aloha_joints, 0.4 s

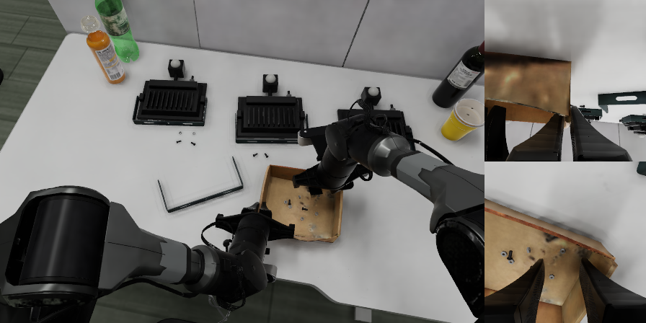R joints 30 113 -67 -3 50 9, 312 -142 47, 1 0 -100, 35 -94 0, 36. L joints -76 118 -57 78 48 38, 241 -20 50, 73 -4 -68, -2 100 -8, 6. Camera 13 -28 705, 45 9 -89, 19 -98 0
[-1.327, 2.063, -0.991, 1.357, 0.838, 0.664, 0.06, 0.524, 1.972, -1.174, -0.050, 0.874, 0.161, 0.36]

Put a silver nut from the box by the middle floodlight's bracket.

[-1.327, 2.063, -0.991, 1.357, 0.838, 0.664, 0.03, 0.520, 2.010, -1.169, -0.045, 0.844, 0.240, 0.26]
